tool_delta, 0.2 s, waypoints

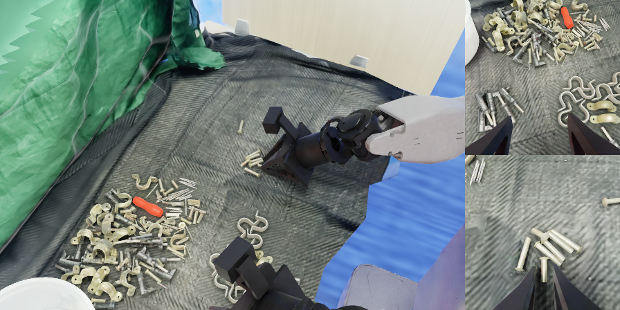R 69 667 514, -68 69 26, 36 0 93, 16. L -4 571 216, -58 65 50, 65 0 76, 49. Camera 684, 0 78 63, 100 0 0

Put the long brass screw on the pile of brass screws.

R501499499500500500505 L500500500500500500501
